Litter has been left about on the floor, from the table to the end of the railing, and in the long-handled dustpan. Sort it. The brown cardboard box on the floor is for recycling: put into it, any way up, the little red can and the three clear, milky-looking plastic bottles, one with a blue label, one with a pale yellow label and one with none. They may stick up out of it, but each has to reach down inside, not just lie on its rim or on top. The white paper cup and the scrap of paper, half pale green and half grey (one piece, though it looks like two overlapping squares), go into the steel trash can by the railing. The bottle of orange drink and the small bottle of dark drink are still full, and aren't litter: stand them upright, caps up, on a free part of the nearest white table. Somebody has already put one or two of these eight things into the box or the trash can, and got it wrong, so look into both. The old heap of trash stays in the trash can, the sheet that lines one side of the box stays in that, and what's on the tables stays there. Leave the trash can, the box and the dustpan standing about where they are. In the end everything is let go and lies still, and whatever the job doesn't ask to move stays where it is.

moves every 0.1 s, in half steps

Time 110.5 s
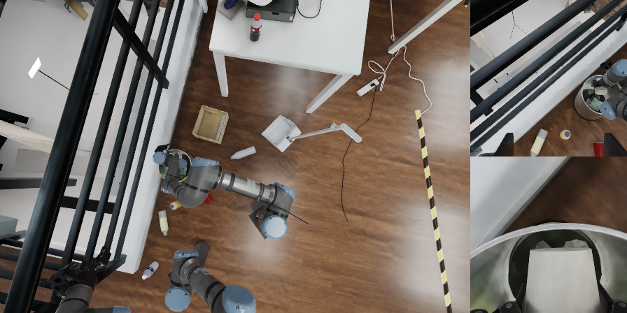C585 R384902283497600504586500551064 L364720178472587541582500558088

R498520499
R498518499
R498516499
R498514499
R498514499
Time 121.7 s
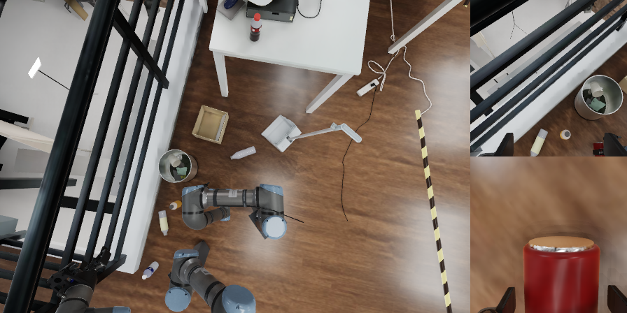C585 R441956210480597484576526560087 L364720178472587541582500558088

R497510498
R497508498
R497508498
R497508498
R497508498
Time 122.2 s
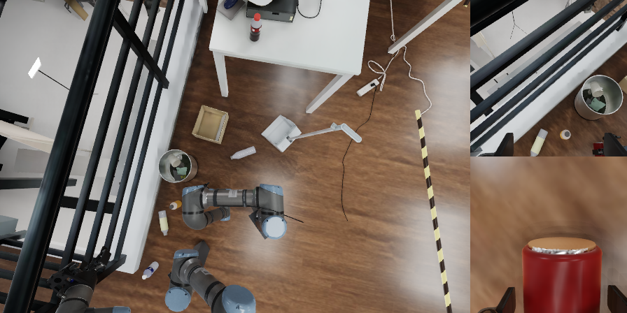C585 R440957209480597484576526560087 L364720178472587541582500558088

R497508498
R498506496500500500460
R499504497500500500460
R499504497500500500460
hold
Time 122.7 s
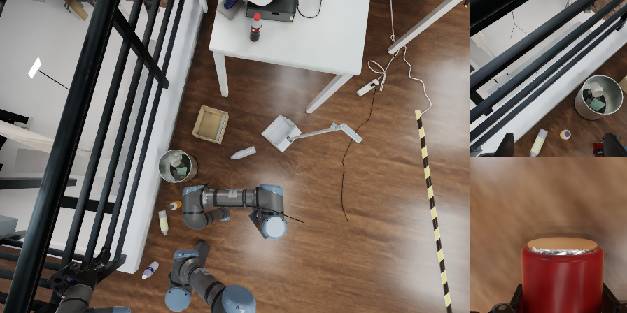C585 R440958209480597484576526560069 L364720178472587541582500558088

R498502499500500500460
R498502499500500500460
R498502499500500500460
R500502500500500500460
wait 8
R500468500
R500436500
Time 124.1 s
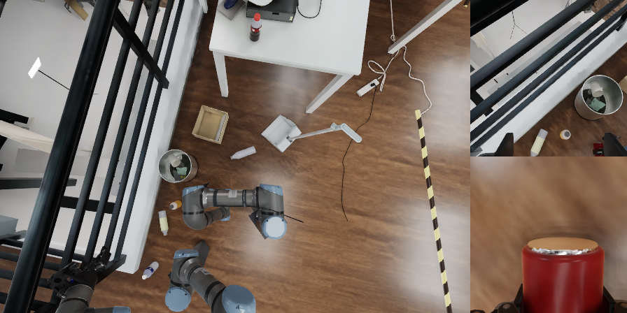C585 R440958209480597484576525560066 L364720178472587541582500558088

R501394516498508499490
R496358531499516497490
R496342555496528495490
R497332574496536492490
R500370563497530493490
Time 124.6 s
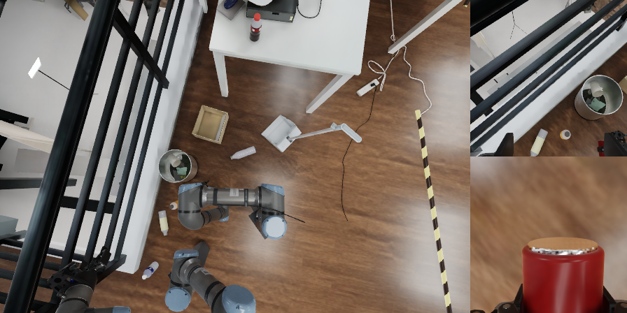C585 R440938215481597485582524552066 L364720178472587541582500558088

R500372573497536493490
R502372582497540491490
R503362594497546491490
R502350606498550489490
R501382583498540492490
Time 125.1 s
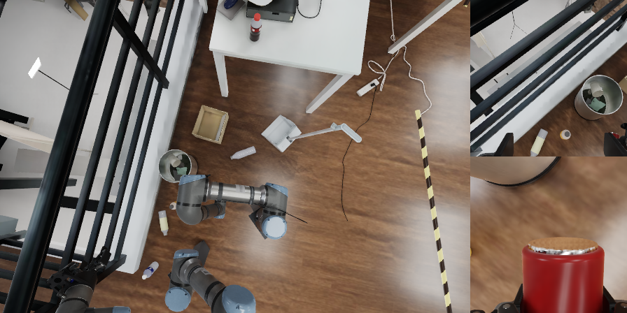C585 R440919227483598487592520533066 L364720178472587541582500558088

R501380586498540492490
R502376589498542492490
R502362599497548491490
R502350606497552491490
R502382584497540493490
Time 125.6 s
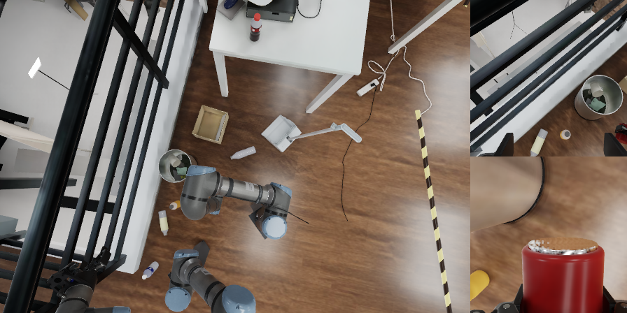C585 R441900241485598490598516511066 L364720178472587541582500558088

R504380586497542493490
R503376587498542492490
R503364597498548492490
R502352606498552492490
R502382584499540494490
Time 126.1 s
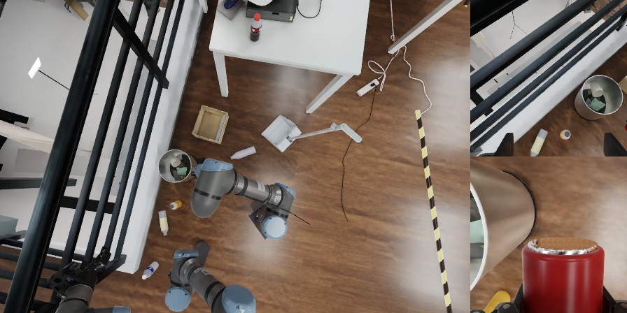C585 R441881255488599492599511488066 L364720178472587541582500558088

R501390579501538496490
R500398573501534496490
R498422555501526498490
R497444539501518498490
R497466522500510500490
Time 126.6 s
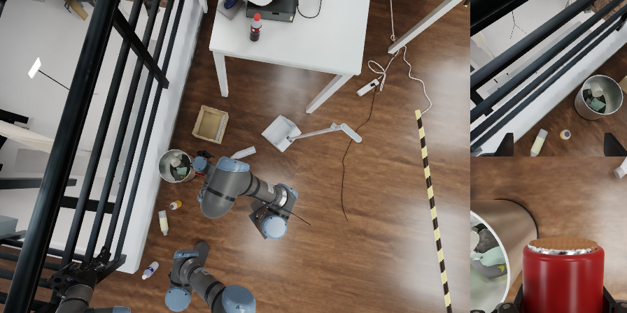C585 R442868264489599494596509472066 L364720178472587541582500558088

R496480512
R495490507
R497492505
R496496502
R497498501
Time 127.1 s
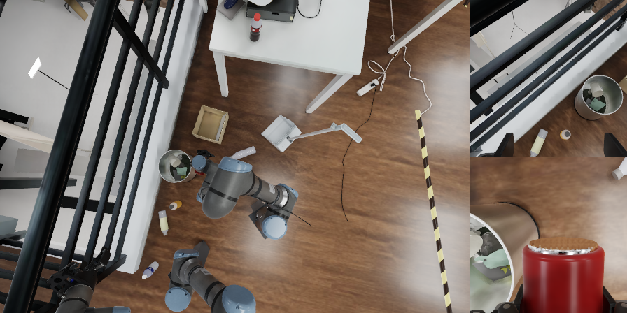C585 R442866266489599494595509471066 L364720178472587541582500558088

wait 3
R495504507501504498490
R487512525501512498490
R473528557502526497490
R461546595502544494490
R448566634502560494490
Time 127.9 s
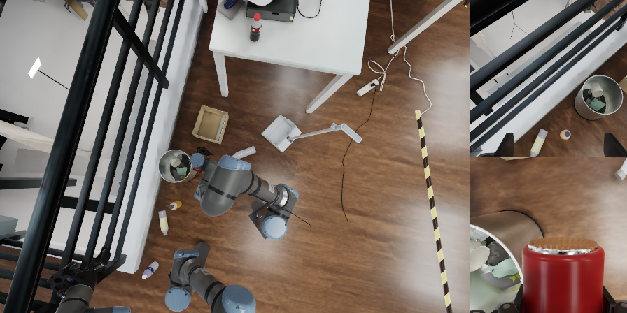C585 R438868271489599496592509462066 L364720178472587541582500558088

R442584671503576492490
R442600706503590492490
R453616733504602491490
R469594685503582492490
R481602699503586492490
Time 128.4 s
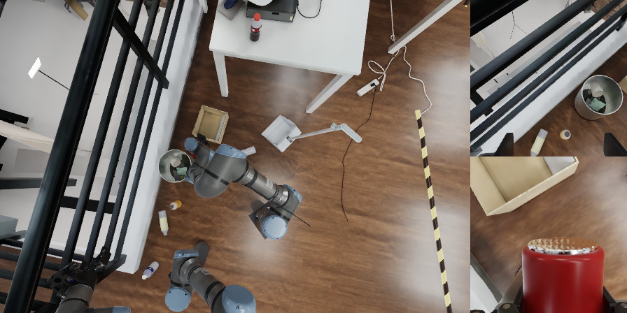C585 R429882300492600502567507426066 L364720178472587541582500558088

R499608709505592493490
R514620732505602493490
R519598683505582496490
R535602688505586496490
R549604685505586496490
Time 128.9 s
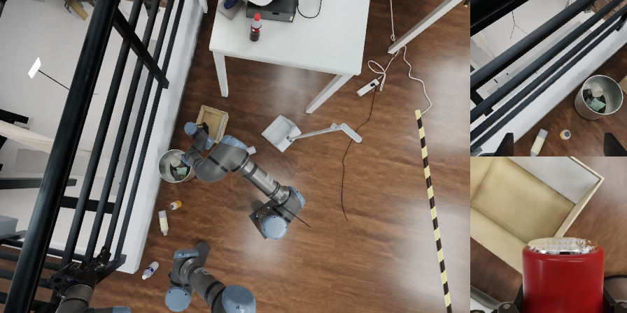C585 R430897330496600507527508404066 L364720178472587541582500558088

R562608687505588496490
R573608682507588497490
R576598660507580497490
R572584631507568497490
R559562594504550498490
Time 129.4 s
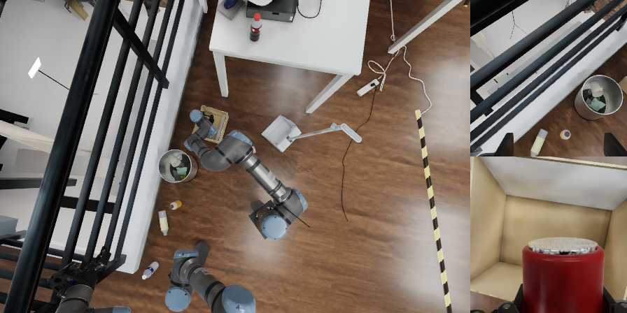C585 R439911356501599511485511402066 L364720178472587541582500558088

R541542560502532497490
R526526533501518498490
R516516516499510497490
R510510507
R508508503
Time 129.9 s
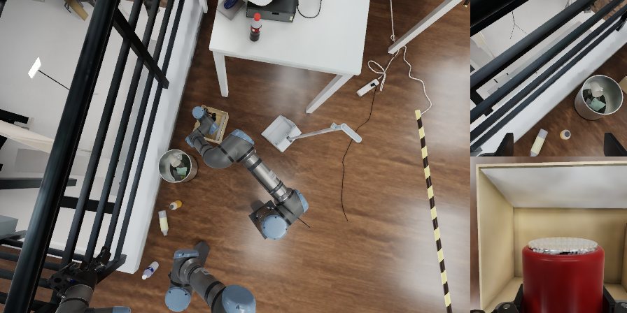C585 R443914362503599512475512404066 L364720178472587541582500558088

R506508499
R506506499
R504504498
hold
hold
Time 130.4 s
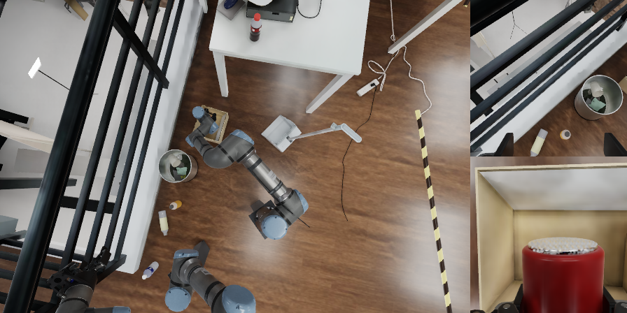C585 R443915362504599511474512404066 L364720178472587541582500558088

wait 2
R500512500
R500524500
R500536500
R499534502
R499536502
R499540502
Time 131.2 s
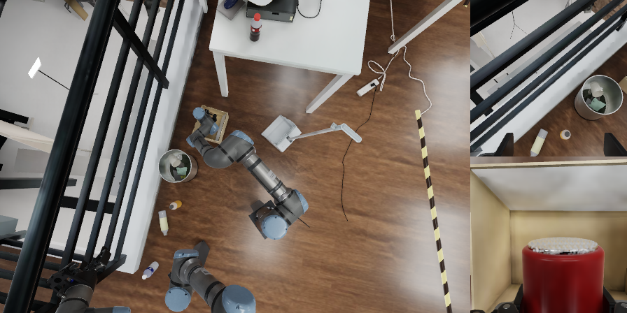C585 R444920362504599511474512404066 L364720178472587541582500558088

R499542502
R499536502
R499538502
R499540502
R499544502
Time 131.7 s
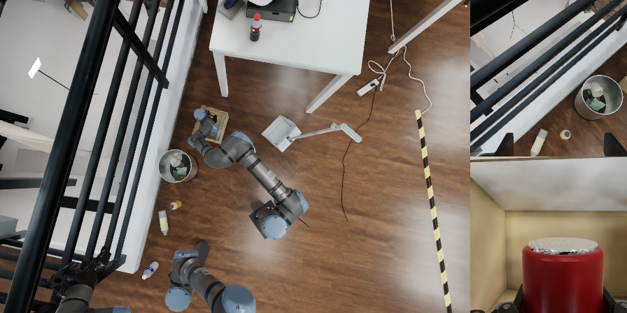C585 R444926362504599511474512404066 L364720178472587541582500558088

R499538502
R498540503
R498540503
R498544503
R499538502
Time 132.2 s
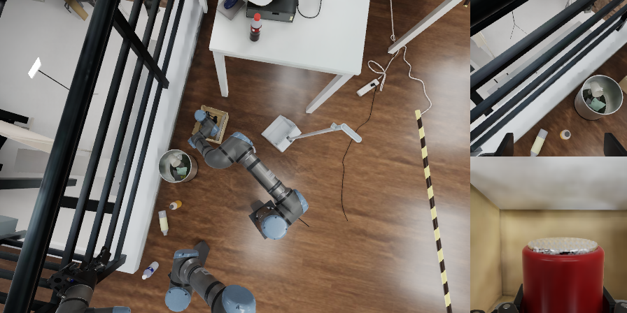C585 R444932362504599511474512404066 L364720178472587541582500558088

R499540502
R499540502
R499544502
R499538502
R499538502
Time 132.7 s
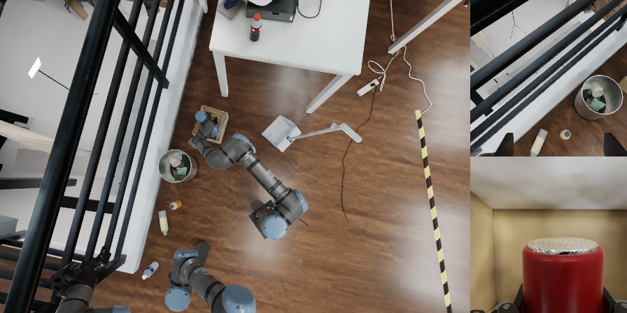C585 R444939362504599511474512404066 L364720178472587541582500558088

R500540500
R500542500
R500538500
R499536502
R499534502
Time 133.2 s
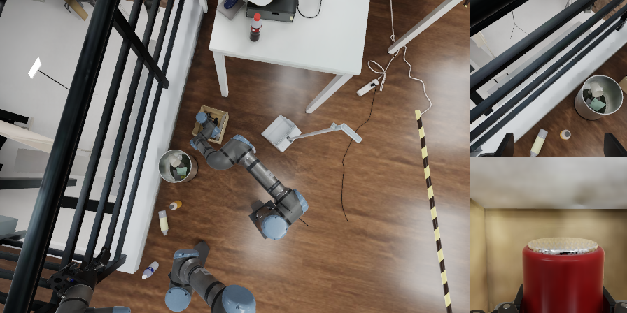C585 R444944362504599511474512404066 L364720178472587541582500558088

R499534502
R499532502
R499530502
R497522501
R497520501
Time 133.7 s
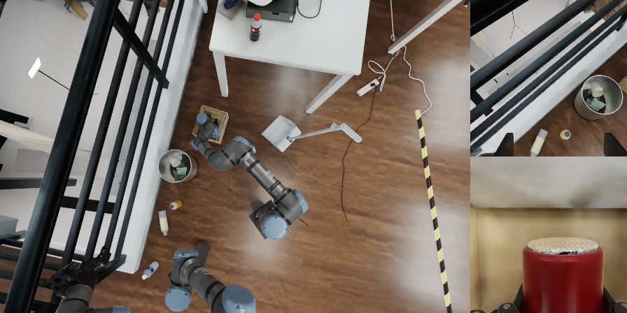C585 R444949362504599511474512404066 L364720178472587541582500558088

R497518501
R497518501
R499518502
R499516502
R499516502
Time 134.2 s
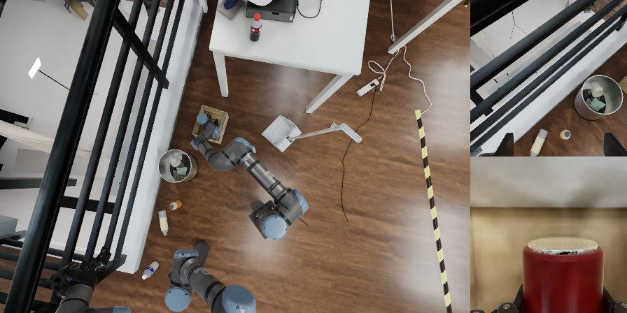C585 R444952362504599511474512404066 L364720178472587541582500558088

R497514501
R497512501
R497512501
R499510502
R499510502
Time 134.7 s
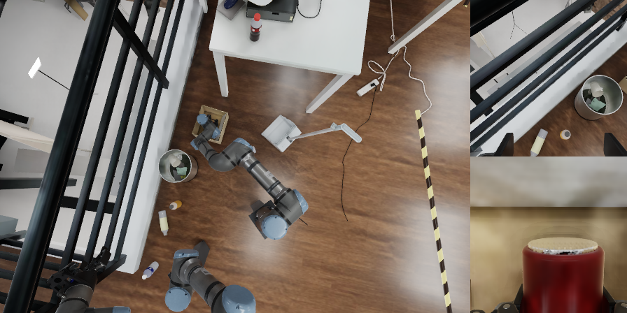C585 R444954362504599511474512404066 L364720178472587541582500558088

R499508502
R497506501
R497506501
R497506501
R497506501
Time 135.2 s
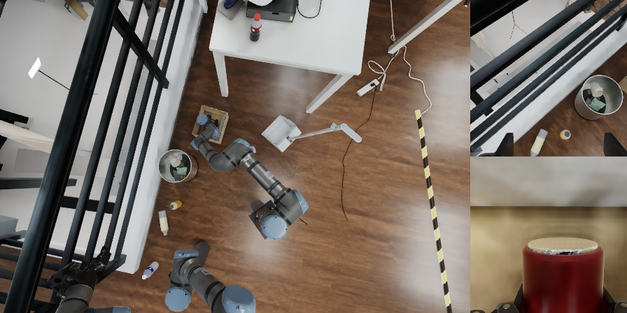C585 R444955362504599511474512404066 L364720178472587541582500558088

R500506500
R500506500
R500506500
R497506501
R497506501
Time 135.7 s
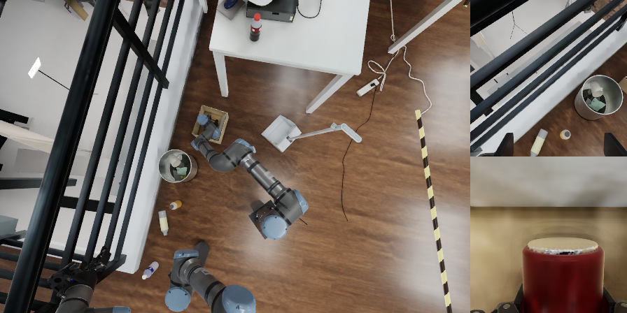C585 R444956362504599511474512404066 L364720178472587541582500558088

R497504501
R497504501
hold
hold
hold
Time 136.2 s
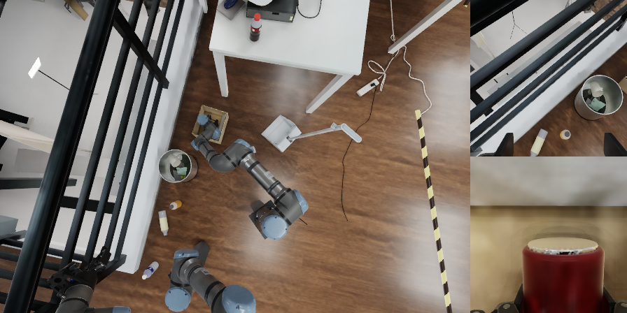C585 R444957362504599511474512404066 L364720178472587541582500558088

hold
R500500500502500501516
R500500500502500501516
R498470496502500501516
R498442492500500500516
